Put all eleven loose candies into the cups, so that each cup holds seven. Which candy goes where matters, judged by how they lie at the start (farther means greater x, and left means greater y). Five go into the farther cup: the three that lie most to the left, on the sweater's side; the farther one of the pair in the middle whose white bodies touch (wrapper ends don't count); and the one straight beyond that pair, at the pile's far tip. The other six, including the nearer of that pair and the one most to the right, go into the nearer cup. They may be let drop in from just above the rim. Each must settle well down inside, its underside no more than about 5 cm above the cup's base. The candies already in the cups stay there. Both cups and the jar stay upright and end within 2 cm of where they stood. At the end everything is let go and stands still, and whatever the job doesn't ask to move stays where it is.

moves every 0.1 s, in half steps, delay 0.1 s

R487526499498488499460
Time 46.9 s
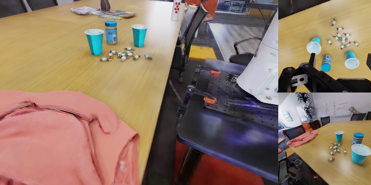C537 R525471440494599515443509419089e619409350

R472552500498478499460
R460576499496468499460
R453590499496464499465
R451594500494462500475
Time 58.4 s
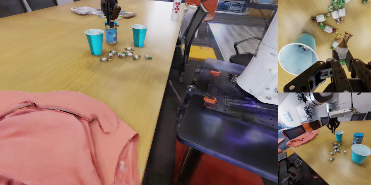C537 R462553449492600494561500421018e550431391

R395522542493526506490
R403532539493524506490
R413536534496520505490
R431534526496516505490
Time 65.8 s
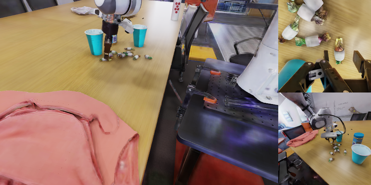C537 R457589439481598500510502401048e538446392

R480520496
R480520496
R482514497
R482510497
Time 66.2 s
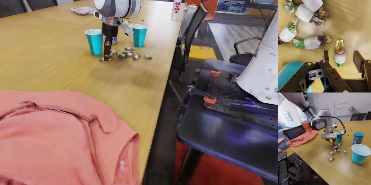C537 R457591439481598500510502401048e537448392

R482506497
R482504497
R482504497
R484504498
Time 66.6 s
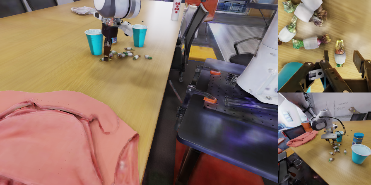C537 R456592438480598499510501401048e537448393

R489506500
R496504500
hold
hold
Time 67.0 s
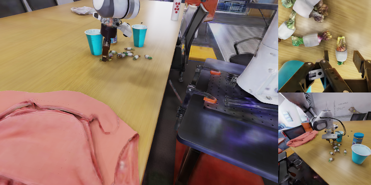C537 R455592439479598498510500400048e537449394

R501498496
R501498496
R501498496
R503498499
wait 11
R502498501501500498460
R502498501501500498460
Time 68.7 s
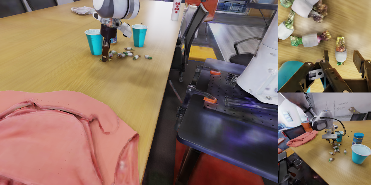C537 R454593438479598498510500400046e537450394

R500498500501500498460
R500498500500500500466
R498498499500500500475
R500500500500500500482
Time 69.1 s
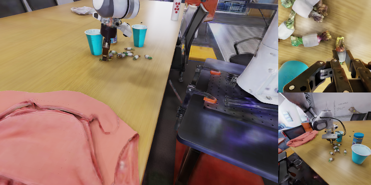C537 R455592438480598498510500401019e537449394

R501500498500500500482
R500500500500500500482
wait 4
R510464496500502500490
R521428491500506500490
R530392488500520500490
R540370486501536498490
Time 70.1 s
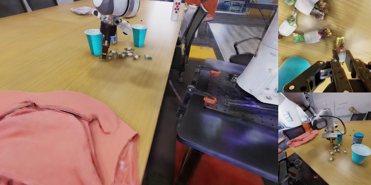C537 R454588439479598498509500400019e538446393

R537362487499546497490
R535362488499550497490
R519374501498550499490
R504388517500550500490
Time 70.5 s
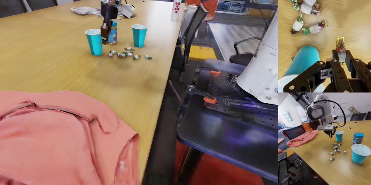C537 R457568439479598502489500401019e544434385

R487420533501546498490
R473446547501542496490
R455478558501540496490
R441500567501538496490
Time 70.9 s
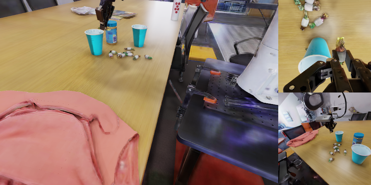C537 R455554443479598506467499406019e548429381

R436520569503536497490
R437536567503532497490
R444542559506526496490
R457536543506518496490
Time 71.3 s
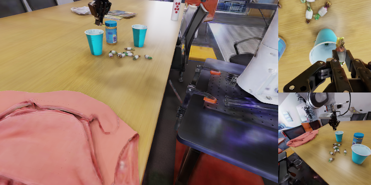C537 R448553451481598508451498413019e543433382

R464532537503514497490
R468528532503514497490
R472526532503512497490
R475526531503512497490
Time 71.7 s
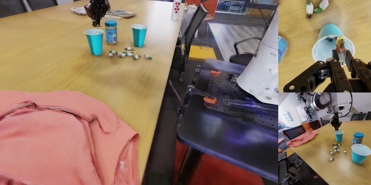C537 R444555454482598510445498416018e539439383

R476526529503512497490
R478526528503510499490
R479526526503510499490
R480526524503510499490
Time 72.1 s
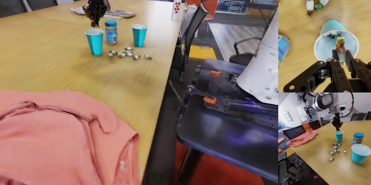C537 R442557457483598511441499419018e537442384

R484522519503508499523
R487520516503506499523
R490518513501504498523
R491516512501502498514
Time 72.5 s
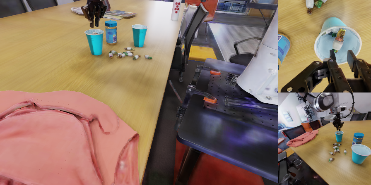C537 R441558458483598512439499421032e536444384

R494516510501502498505
R494516510
R496516511
R496512509
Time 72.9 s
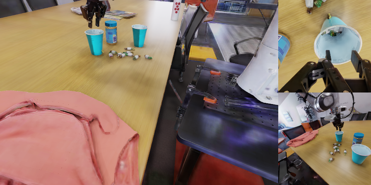C537 R440558459483598512439499421041e535445385

R498506506
hold
hold
R500496496
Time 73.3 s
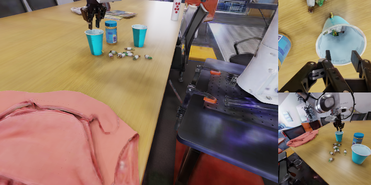C537 R440560460484598513438500421041e534446385

R501498496
R501498496
R501498496
R501498496
R501498496
R501498496
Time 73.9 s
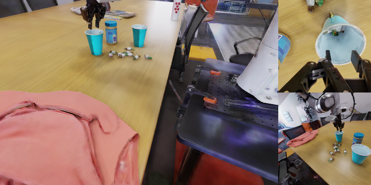C537 R440560460484598513438500421041e534446386

R501498496
R503496499
R503496499
R503496499
R503498499
hold
R503500497
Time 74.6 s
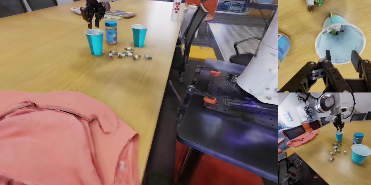C537 R440560460484598513438500421041e535446386

R503502497
R503500497
R503500497
hold
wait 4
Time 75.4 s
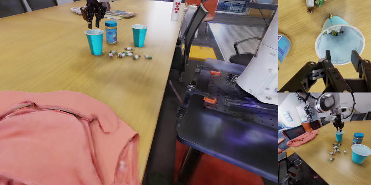C537 R440560460484598512438500421041e535445385

hold
R522496487502510501500
R547490474502522501500
R568484460502530501500
R579480452503534499500
R585484450504536500500
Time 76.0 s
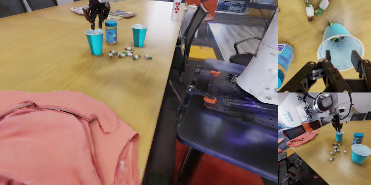C537 R445559456486598513431499427041e537442383

R587490449504538501500
R583510454504538501500
R578528460504538501500
R558550478506538502500
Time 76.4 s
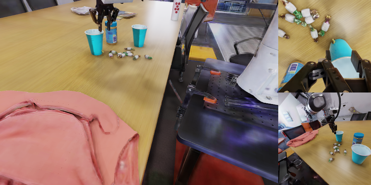C537 R457560448489598514420500440041e541434376

R539566494506538502500
R514576514507538503500
R493584529507540503500
R479592541507532503500
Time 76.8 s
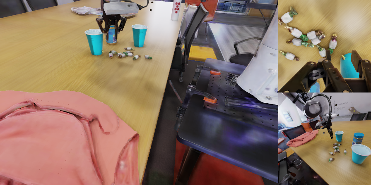C537 R465569444493599516410501455041e540434374

R470590544507524503500
R463572543507516505500
R464562542507512505500
R465554538506508507500
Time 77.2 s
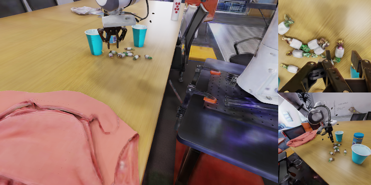C537 R465580446496598518406502465041e534442374

R466548536504506506500
R470544533503504508500
R470538531503504508500
R472530528503504508500
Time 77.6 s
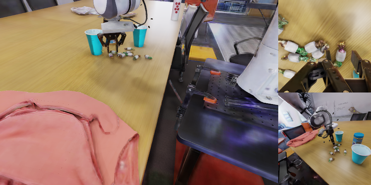C537 R464586447496598518406502467041e531447376

R474528526504502506500
R475526525504502506500
R475526525504502506500
R478526523504502506500
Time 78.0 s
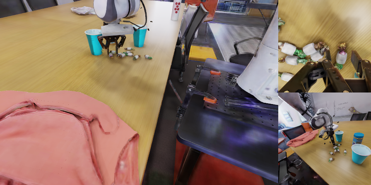C537 R464589448496598518406502467041e530449377

R480526524504502506500
R480522524502502505500
R478516523502502505500
R478512523502502505500
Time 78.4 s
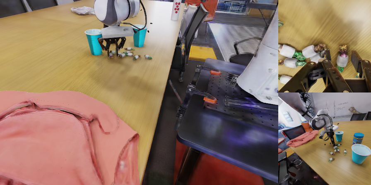C537 R464591448496598519406503467041e529450377

R478510522502502505500
R479510520502502505500
R479512520502502505500
R483512517
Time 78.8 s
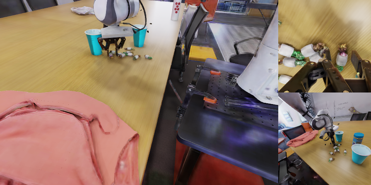C537 R463591449495598519405502468041e529451378

R488510514
R493506508
R496502505
hold
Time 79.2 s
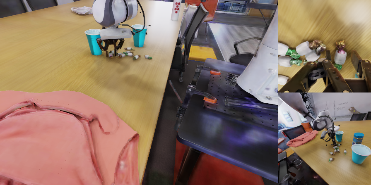C537 R461593451494598520405501468041e528454378

R501494498
R503494499
R503496497
R505496498
R505496498
R505496498
R505496498
R505496498
R505496498
R505496498
R505496498
R503496497
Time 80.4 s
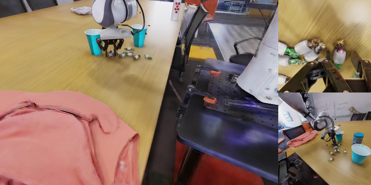C537 R461593451494598520405500468041e528454378

R503496499
hold
hold
hold
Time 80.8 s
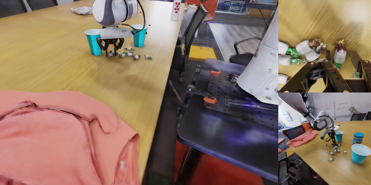C537 R461592451494598520405500468041e528453378

hold
hold
R500502500500500500460
R500502500500500500460
R500502500500500500462
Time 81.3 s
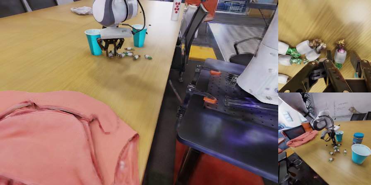C537 R461592451494598520405500468034e528453378

R498502499500500500472
R498502499500500500482
R498500499500500500483
R498502499500500500483
R498502499500500500483
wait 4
R508464490
R516428481500498500490
R524392473500492500490
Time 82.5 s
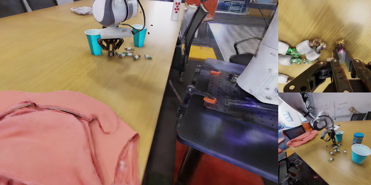C537 R461591451494598520405500468018e529452378

R533366466498486499490
R538356464497482497490
R542354465495482496490
R530360478496482494490
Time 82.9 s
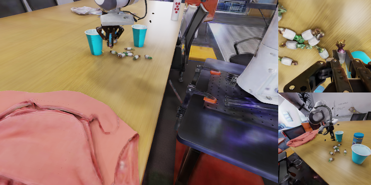C537 R462575448491598520407499462018e535441375

R515368489496482494490
R490402509496482494490
R467434523496484494490
R448472539498484495490
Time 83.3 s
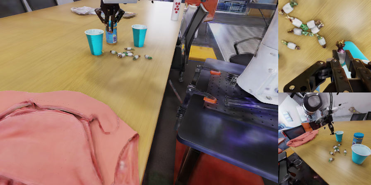C537 R462556447490598517411498454018e543430373

R432498551500486494490
R427520555500486494490
R426532550500488494490
R433534544500490496490
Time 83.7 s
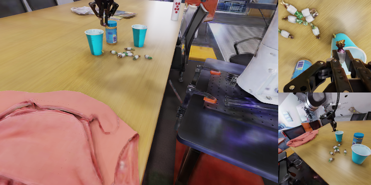C537 R454553451489598515415499448018e542433376

R450528534500494496490
R457522528499494497490
R461518523
R462514519499496497490
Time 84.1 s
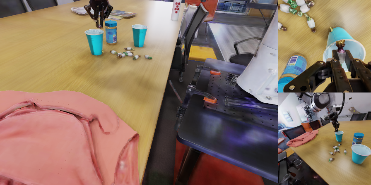C537 R448556455490598515417500445018e537439379

R467514519
R469514518499496497490
R470516516
R472516517
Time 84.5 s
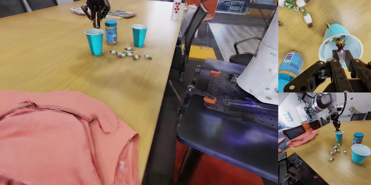C537 R444557456490598515418500443018e535442380

R474514516499496497490
R480512513498498499530
R485510511498498499530
R488508508498498499529
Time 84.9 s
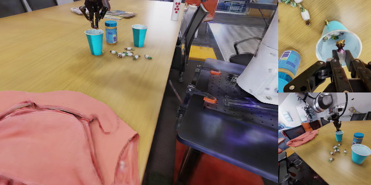C537 R442558457490598515418500442023e534445381

R491508507499500497520
R491508505497500497511
R493508506
R493508506
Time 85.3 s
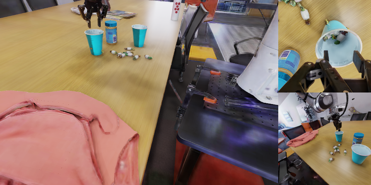C537 R441558458490598514419500442048e534445382

R495506507
R497504503
hold
hold
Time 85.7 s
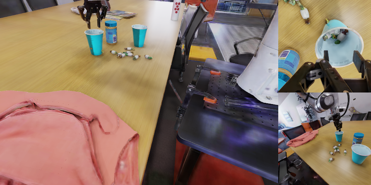C537 R441559459491599514419501442048e533447383

hold
hold
hold
hold
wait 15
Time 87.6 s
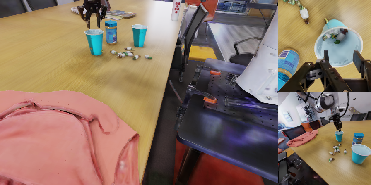C537 R440559458491599514418500442048e533447383

hold
hold
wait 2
R527496502500492500500
R554492504500484500500
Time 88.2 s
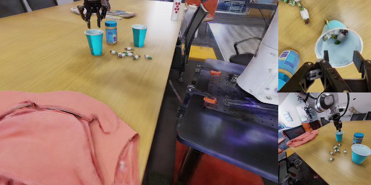C537 R441559458491599513418500442048e533446383

R579486506500476500500
R593482509498470499500
R600484508497468501500
R601486506497468501500
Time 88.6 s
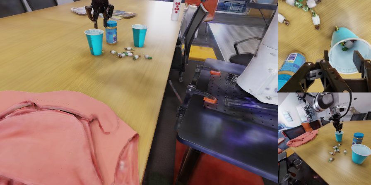C537 R451558459492599512424501435048e537441383

R594508503499472502500
R585526502499476502500
R555554503501482503500
R529574507503488503500
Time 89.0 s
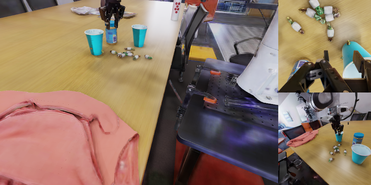C537 R465560459492599508432501427048e543434385

R501586513503492503500
R481596520502494505500
R472602528502496505500
R467600534502498505500
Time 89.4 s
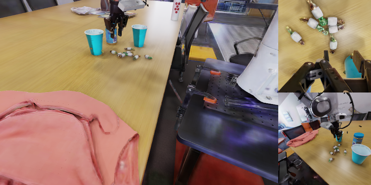C537 R468570457492599508435501424048e542437387

R467580539502498505500
R467570539502498505500
R470560538502498505500
R471554536501498507500
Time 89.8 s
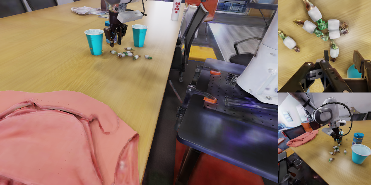C537 R467581457493599508435501424048e538444390

R473548535501498507500
R476544533501500507500
R477536532501500507500
R478534528501498507500
